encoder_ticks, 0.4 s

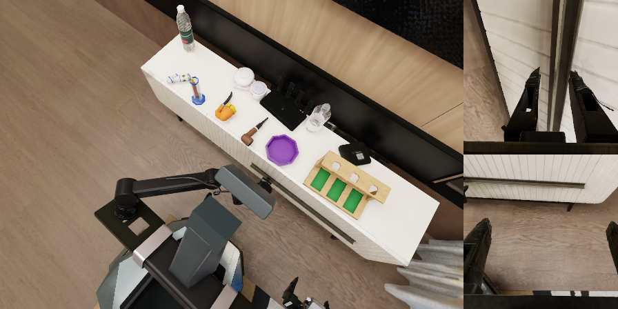R joints 1 5 -2 2 -2 0, 146 -331 344, 87 2 -50, 4 -100 2, 97. L joints -44 162 -99 -50 44 -100, 432 -19 6, 79 2 -61, 61 1 79, 27. Camera 120 -45 1140, 25 21 -94, 64 -77 0
2061,2108,2025,2070,2029,2043,97,1552,3897,917,1475,2545,915,27

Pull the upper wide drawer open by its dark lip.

2061,2108,2025,2070,2029,2043,97,1553,3903,906,1481,2541,922,0
